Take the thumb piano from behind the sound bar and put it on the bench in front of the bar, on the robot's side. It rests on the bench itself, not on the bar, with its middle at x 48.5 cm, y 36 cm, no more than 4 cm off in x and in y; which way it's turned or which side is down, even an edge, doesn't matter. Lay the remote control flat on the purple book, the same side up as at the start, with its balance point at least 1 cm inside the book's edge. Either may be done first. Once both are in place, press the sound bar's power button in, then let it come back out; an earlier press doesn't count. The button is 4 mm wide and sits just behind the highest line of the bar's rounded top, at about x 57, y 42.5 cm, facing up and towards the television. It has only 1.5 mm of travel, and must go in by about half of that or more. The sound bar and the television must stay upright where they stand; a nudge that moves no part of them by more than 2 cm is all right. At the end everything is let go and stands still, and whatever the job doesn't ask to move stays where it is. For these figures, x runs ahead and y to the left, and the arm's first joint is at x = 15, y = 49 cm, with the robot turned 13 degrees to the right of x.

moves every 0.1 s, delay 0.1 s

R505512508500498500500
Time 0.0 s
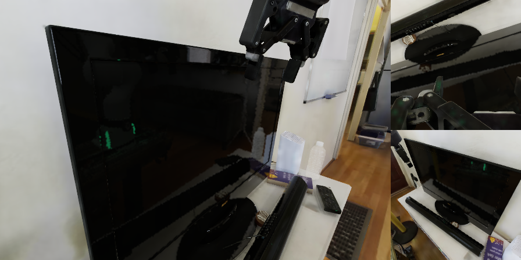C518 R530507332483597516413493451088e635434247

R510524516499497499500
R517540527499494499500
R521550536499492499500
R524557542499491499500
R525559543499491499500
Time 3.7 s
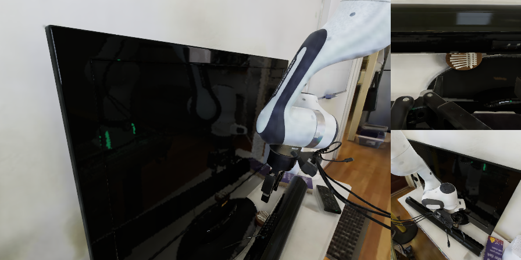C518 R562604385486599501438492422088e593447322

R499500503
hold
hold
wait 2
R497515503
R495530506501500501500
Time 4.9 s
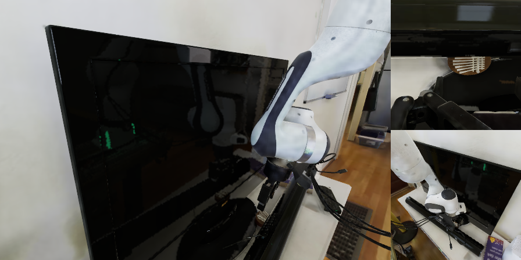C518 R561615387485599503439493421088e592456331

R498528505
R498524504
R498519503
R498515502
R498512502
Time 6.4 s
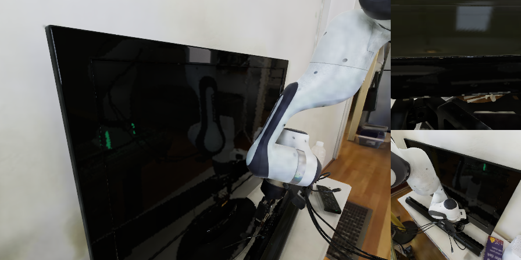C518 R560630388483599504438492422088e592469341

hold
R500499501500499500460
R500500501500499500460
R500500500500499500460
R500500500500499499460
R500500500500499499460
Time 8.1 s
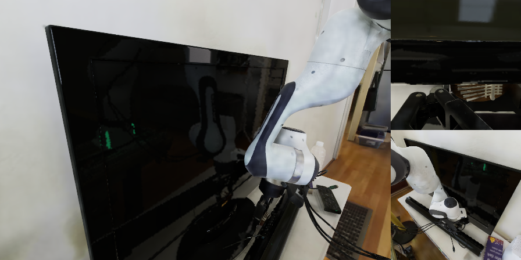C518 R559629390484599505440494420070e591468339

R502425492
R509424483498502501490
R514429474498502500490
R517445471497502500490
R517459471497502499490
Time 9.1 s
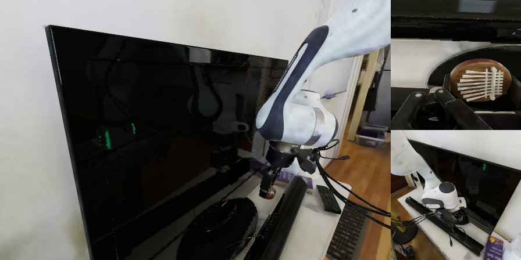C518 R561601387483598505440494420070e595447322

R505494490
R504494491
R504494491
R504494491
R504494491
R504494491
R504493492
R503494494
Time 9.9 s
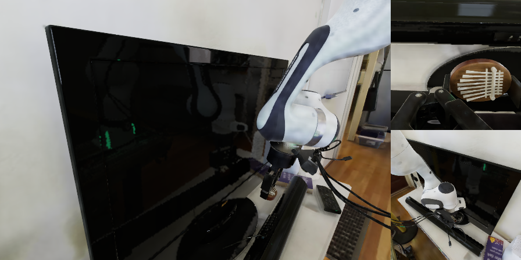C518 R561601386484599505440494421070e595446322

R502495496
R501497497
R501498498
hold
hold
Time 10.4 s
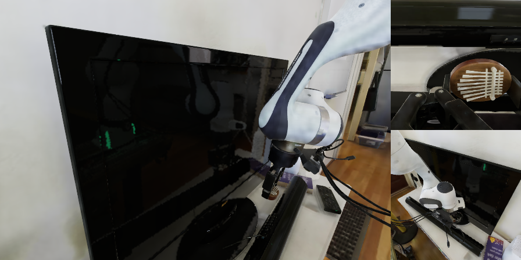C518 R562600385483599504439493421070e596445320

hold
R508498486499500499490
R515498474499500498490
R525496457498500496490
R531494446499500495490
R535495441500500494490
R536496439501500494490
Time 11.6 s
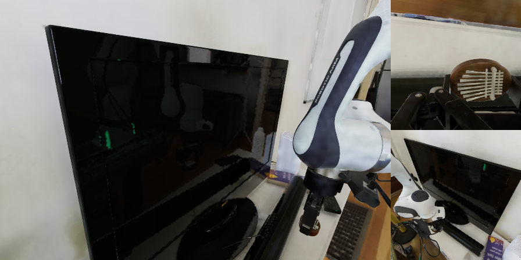C518 R578605354492600500438495422070e600441315

R502566506
R498560509
R495552510
R494541510
R495532510
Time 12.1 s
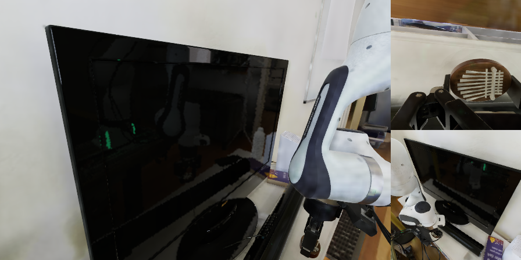C518 R580622352493600499437495422070e601455333

R496526509
R497523509
R498518508
R499515508
R499512507
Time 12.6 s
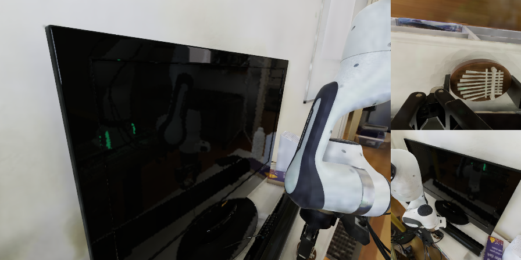C518 R579628353493600499437494422070e601461339

R499510507
R500509507502498500490
R500509507502498500490
R500509506
R500509506
R500509506
R500509506
R500509506
R500509505
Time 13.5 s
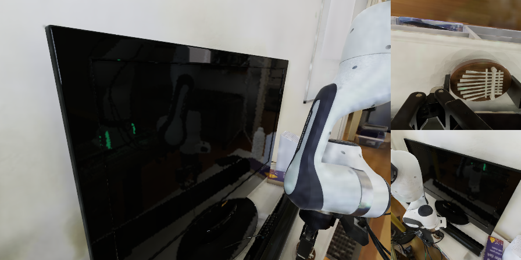C518 R579628354492600500438495422070e601462340

R499507503
R499505502
R499502501
hold
hold
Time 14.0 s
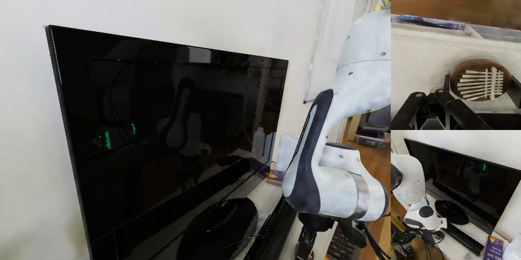C518 R579631354492600500438495421070e601465341

hold
R500499501501500499518
R500499501501500499518
R500499500500500500518
R500500499500500500511
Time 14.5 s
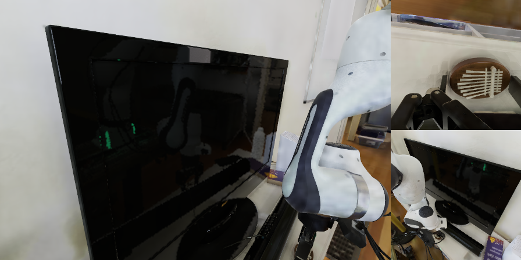C518 R579631355492600501438496421081e601465341

hold
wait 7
R501484499
R502468498
R507447499
R511429499
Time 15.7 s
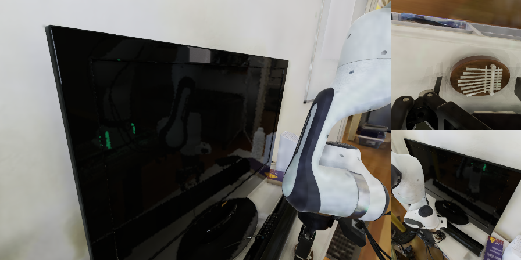C518 R579629355492600501439496421088e601463339

R521428507499509499500
R530432514500518499500
R538447522501527499500
R541462527501533500500
R543474532500535500500
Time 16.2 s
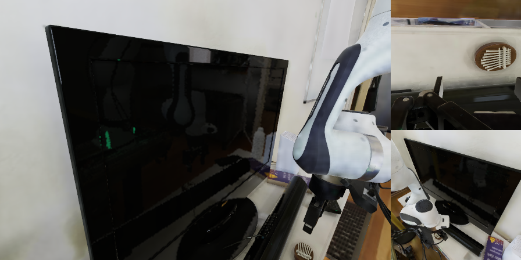C518 R589610364494600505427499431088e603446324

R543481535500536501500
R540484540500537501500
R536484544501537502500
R535484546501537502500
R534485546501537502500
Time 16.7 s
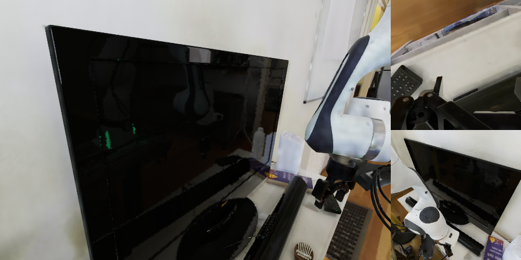C518 R609604378499600510405502469088e606443322

R535487547501537502500
R537490547501536502500
R536495547501535501500
R536499546501534501500
R530507541500526501500
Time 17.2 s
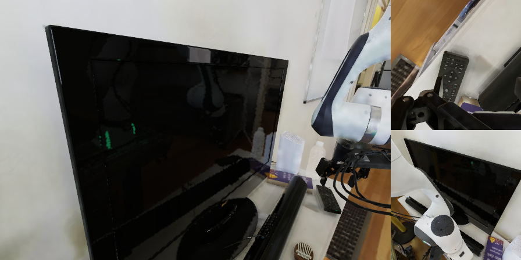C518 R626599395502599514401501514088e606445324

R524515536499517501500
R516519528498510501500
R511519522498507501500
R504514515498505502500
R497508510499504503500
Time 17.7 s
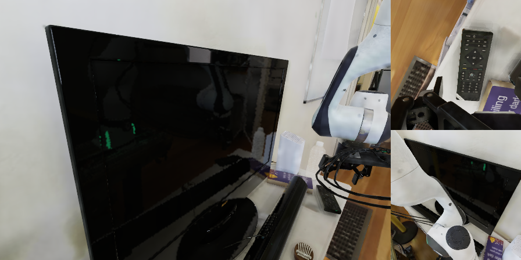C518 R636603406507599514404502529088e606451331

R492503507499503503500
R490500505499503503500
R491498504499503503500
R491498504499503503500
R491498503499503503500
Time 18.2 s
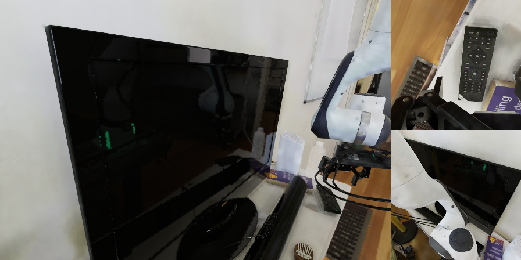C518 R637605407507599514405503530088e606453333

R491498503499503503500
R491498503499503503500
R491498503499503503500
R491499503499503503500
R492498502499503503500
R494499501
R496499500
R497499500
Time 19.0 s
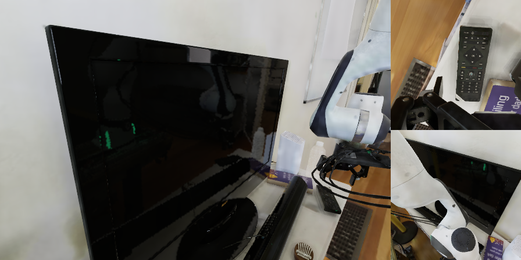C518 R636605408505599513405501531088e606453333

R497499500
R497499500
R497499500
R498499500
R498499500
hold
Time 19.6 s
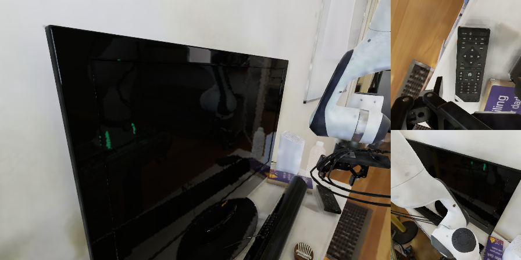C518 R635605408504599513405500533088e606453333

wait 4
R501512501
R502525502500502500500
R502540503
R505551505501501499500
R508545506
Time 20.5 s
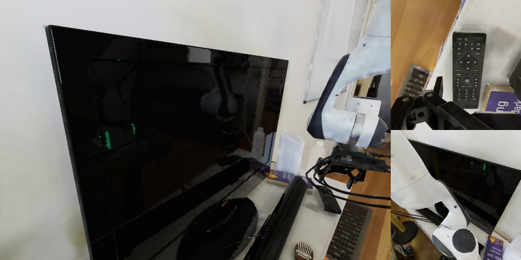C518 R633609407503599512406499535088e606456336

R509543506
R508539507
R506532508502498498500
R506528507502498498500
R506523507502498498500
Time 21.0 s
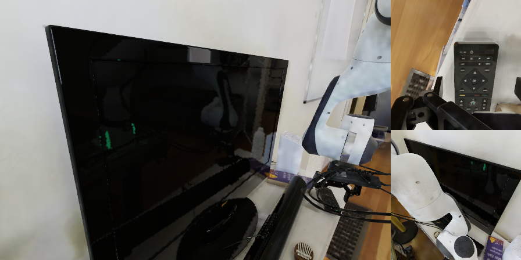C518 R634623407504599511407500537088e608466344

R505520506502498499500
R505514506502498499500
R505510505502498499500
R506506505502498499460
R505504504502498499460
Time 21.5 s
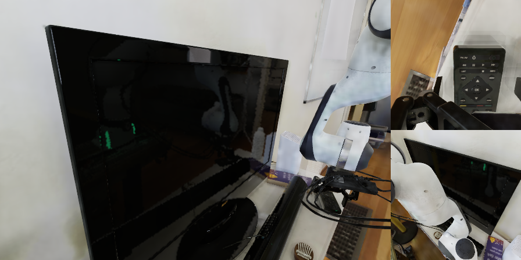C518 R634628408504599511407500537086e609471346

R505503503502498499460
R504503503502498499460
R504503503502498499460
R504503503502498499460
R504503502502498499460
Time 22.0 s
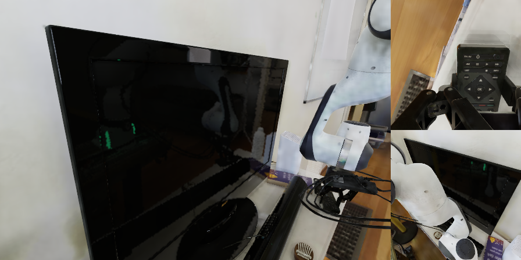C518 R634628408504599511407500537054e609471347

R504503502502498499460
R504503502502498499460
R504504501
R504504501
R504504501
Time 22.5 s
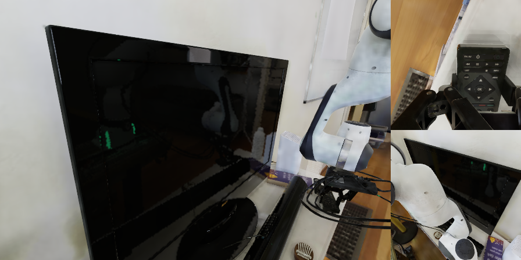C518 R635628409504599512407499536054e610471347

R504504500
R504490500
R504475500
R503458502
R502441503
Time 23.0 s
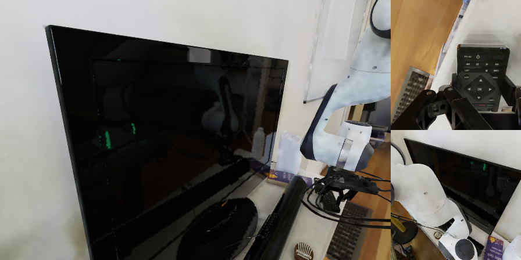C518 R636627410505599513407500536054e610470346

R498437501
R495439498
R495451493
R496463489497501501490
R498477487497501500490
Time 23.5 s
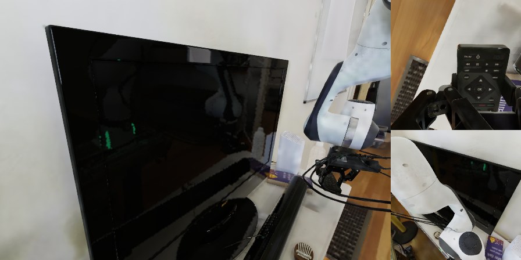C518 R636610415505599515406499535054e606460339

R498486486497501500490
R499492486
R498494487
R499493489
R498492490
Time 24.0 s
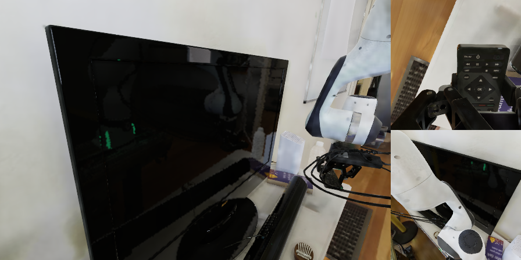C518 R636607414505599515406499535054e605457337

R498492490
R498492490
R499492490
R499492490
R499492490
R499492490
R499492490
R498492491
R498493494
R498495496
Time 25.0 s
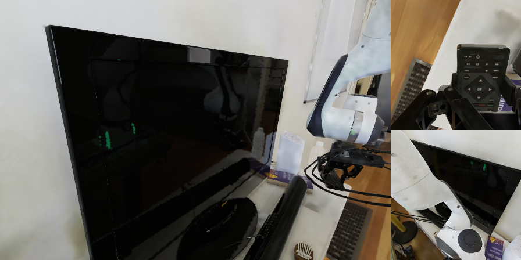C518 R636606413505599513406500535054e605456336

R499498498
hold
hold
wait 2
R500499505500492500490
R500499509500485500490
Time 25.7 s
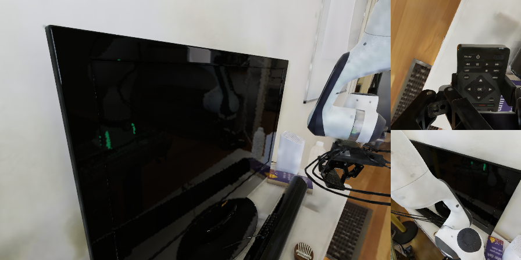C518 R636605412505599513406500535054e606455335

R500499515500476500490
R500499521500469501490
R501499525500466502490
R502499528501464502490
R503499528501464502490
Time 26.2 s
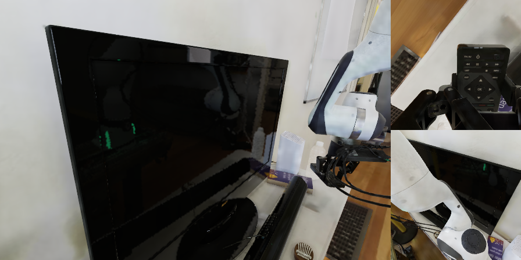C518 R635605415502599513400502505054e609455336

R502500528501463502490
R501502529501463502490
R500503529501463502490
R500505530501464501490
R501508531501464501490
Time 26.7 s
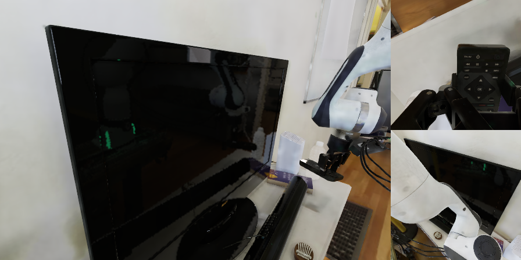C518 R636602422495599512408500460054e618456337

R500510531501463501490
R500511532501463502490
R499512531501463502490
R498512531501464502490
R489516535501470502490
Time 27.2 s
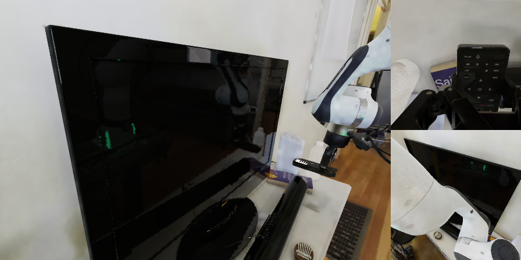C518 R635601429491599508435500424054e623459340

R479520539501477502490
R472530537501485502490
R470538533501491502490
R478545525501495502490
R488549520501497502490
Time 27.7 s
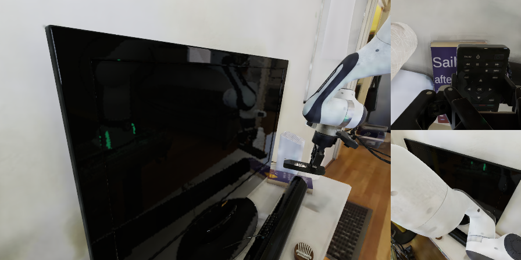C518 R628606437489599505454499411054e624466344

R496543517
R500536517503499501490
R501529517504499501490
R500525516504499501490
R499519515504499502490
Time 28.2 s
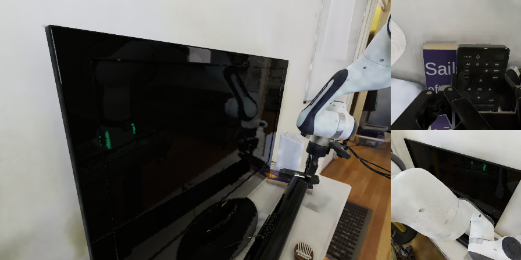C518 R626618437489599503455498411054e623475349

R499514515504499502490
R499511515504499502490
R499510514503499502490
R499509513503499502490
R499510512503499502490
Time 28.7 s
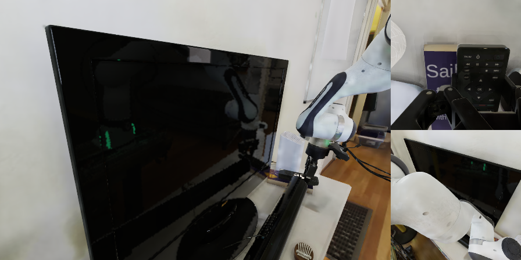C518 R626619438489599503455498411054e623476350

R499510512503499502490
R499511511503499502490
R499511511503499502490
R499510511503499502490
R499510512503499502490
R499510512503499502490
R499510512503499502490
R499510511503499502490
R499510511503499502490
R499510510503499502490
R499508509503500502490
R499507509503500502490
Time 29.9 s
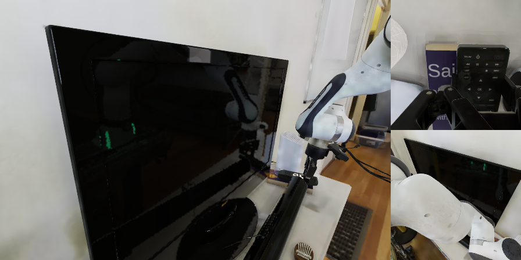C518 R626620439489599504455498410054e624477350

R499506509503500502490
R499506509
R499506508
R499506508
R500506507
R500505506
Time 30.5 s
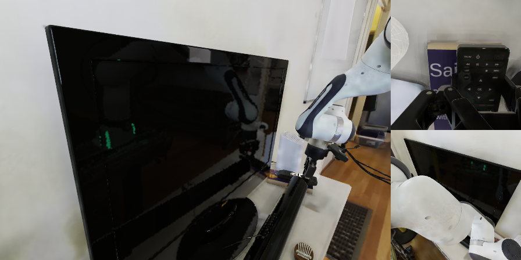C518 R626621440488599505455499411054e624478350

R499504506
R499504505
R499504505
R499504505
R499504505
R499504505
R499504505
R499503504
R499502503
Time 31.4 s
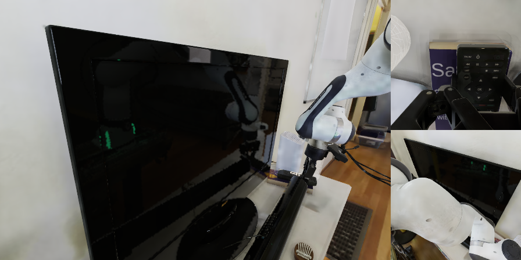C518 R626621441488599505456500410054e625479351

R499502502
R499502501
R499502501
R499502500
R499502500
R499502500
R499502500
R499502500500500500518
R499502500500500500518
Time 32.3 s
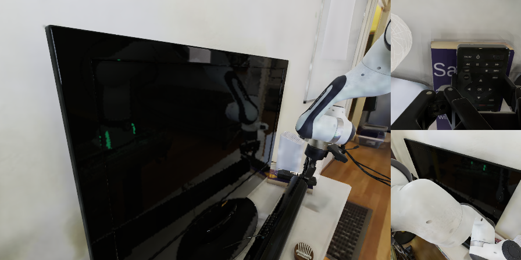C518 R626621441488599506456500410054e625479351

R499502500500500500518
R499501500500500500511
hold
hold
hold
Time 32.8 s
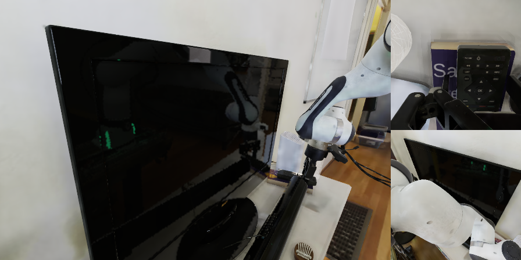C518 R626622441488599506456500410072e625480351

hold
hold
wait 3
R499483497
R500466494
R498444489
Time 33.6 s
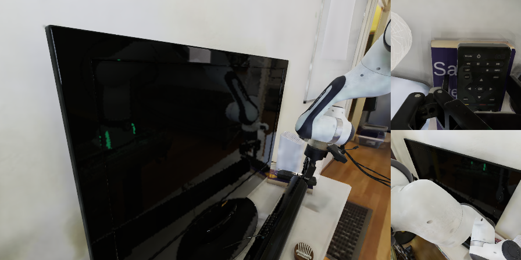C518 R626621442487599507456500410072e625478350

R496427480
R484426463497501500494
R473431449496503499494
R458453436495505499487
R449472428495506498490
